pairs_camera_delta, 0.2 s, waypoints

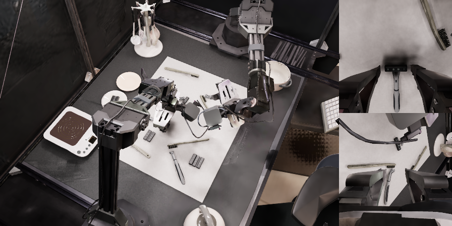R 148 -35 1063, -43 -5 90, -39 -89 -24, 28. L -10 36 1151, 0 55 83, -37 77 -51, 53. Camera 989, 0 -56 -83

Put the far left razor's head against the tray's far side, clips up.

R: position x=+0 y=+1 z=+1 rotation rx=-0.1 ry=+0.0 rz=+0.2 grip=-1 | L: position x=-2 y=-2 z=-1 rotation rx=+0.2 ry=+0.0 rz=-0.3 grip=+1
